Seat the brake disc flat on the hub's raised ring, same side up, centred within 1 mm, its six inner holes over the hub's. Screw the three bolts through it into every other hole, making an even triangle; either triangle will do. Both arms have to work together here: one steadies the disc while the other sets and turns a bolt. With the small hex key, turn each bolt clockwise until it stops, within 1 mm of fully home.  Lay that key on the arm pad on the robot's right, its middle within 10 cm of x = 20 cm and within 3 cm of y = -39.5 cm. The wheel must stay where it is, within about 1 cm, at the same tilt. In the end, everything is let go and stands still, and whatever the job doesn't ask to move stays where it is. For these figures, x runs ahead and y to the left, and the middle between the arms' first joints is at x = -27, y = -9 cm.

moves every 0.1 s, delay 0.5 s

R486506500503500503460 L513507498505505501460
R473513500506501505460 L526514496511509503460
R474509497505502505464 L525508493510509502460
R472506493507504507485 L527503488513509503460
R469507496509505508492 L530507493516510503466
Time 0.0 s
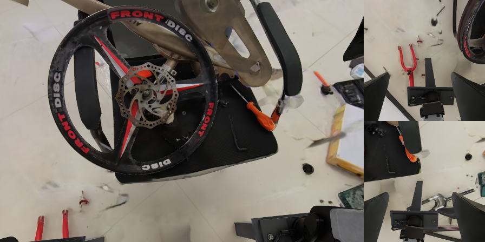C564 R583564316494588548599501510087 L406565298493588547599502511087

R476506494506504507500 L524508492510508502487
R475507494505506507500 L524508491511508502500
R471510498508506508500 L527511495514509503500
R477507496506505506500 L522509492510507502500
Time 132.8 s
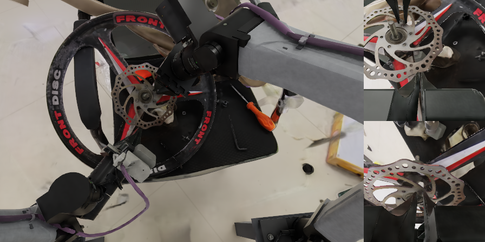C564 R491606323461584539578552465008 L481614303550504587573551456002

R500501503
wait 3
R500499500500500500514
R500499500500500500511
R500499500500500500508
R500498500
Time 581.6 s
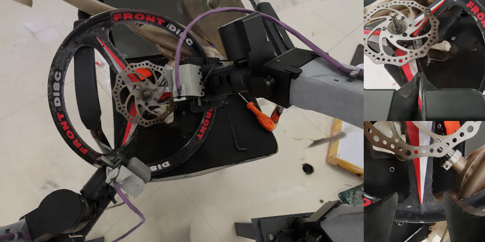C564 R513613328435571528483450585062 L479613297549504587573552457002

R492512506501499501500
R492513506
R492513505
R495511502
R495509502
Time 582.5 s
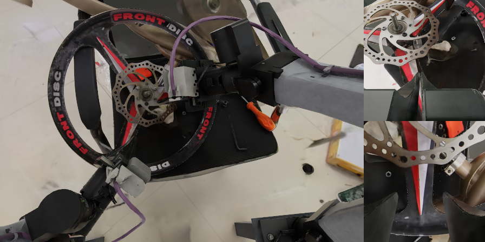C564 R511619331435571528482451585062 L479613297549504587573552457002

R494506502
R495506502
R496504500
R496500500
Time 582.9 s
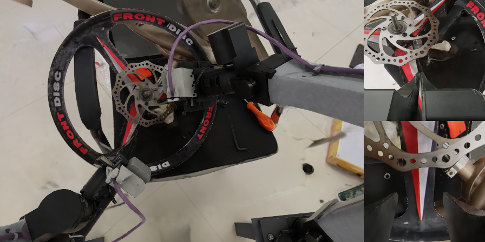C564 R510621332435571528482451585062 L479613297549504587573552457002

R496499500
R496499500
R496499500
R497500499
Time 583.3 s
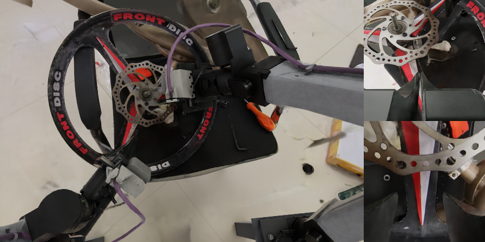C564 R510623333435571527482451585062 L479613297549504587573552457002

R497500499
R498501499
hold
hold
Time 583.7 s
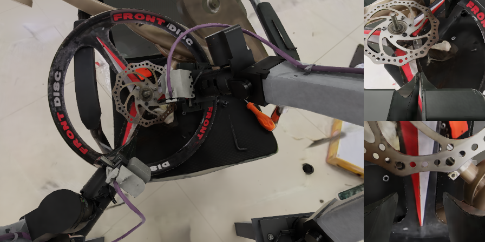C564 R509623334435571528482450585062 L479613297549504587573552457002

hold
R500500499500500500460
R500500499500500500460
R500500499500500500460
R500500499500500500460
R500500499500500500460
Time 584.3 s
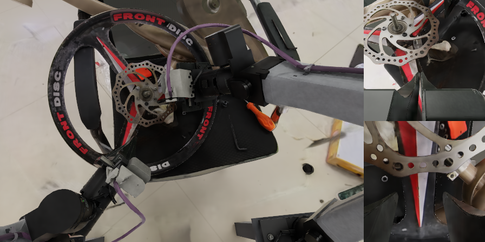C564 R509623334435570528483450585062 L479613297549504587573552457002

R500500499500500500460
hold
hold
hold
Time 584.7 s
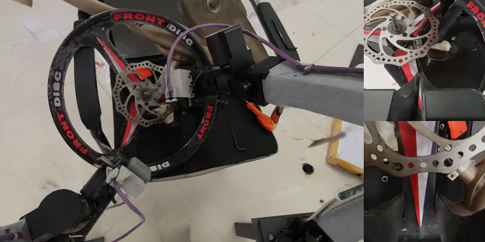C564 R509623334435570528483450585042 L479613297549504587573552457002

hold
R500499499501501499490
R501499499
R501498499502501499490
R502497499502502498490
R502496498503502498490
R502496498504502498490
R503495498504502498490
R503494498504502498490
R503494498504502498490
R503494498503501498490
R503494498503501499490
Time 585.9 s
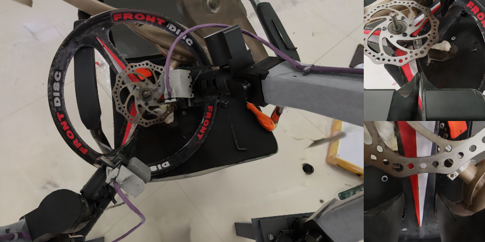C564 R509623334436571529483450585042 L479613297549504587573552457002

R503494498
R503494498
R503495499
R502495499
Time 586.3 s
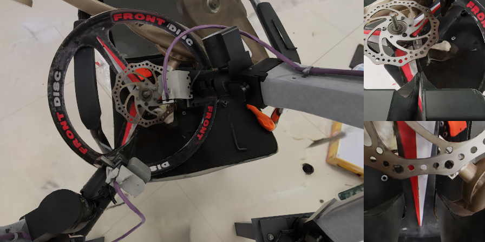C564 R509623334437572531483449584042 L479613297549504587573552457002

R502496500
R502496500
R501497500
R501497500
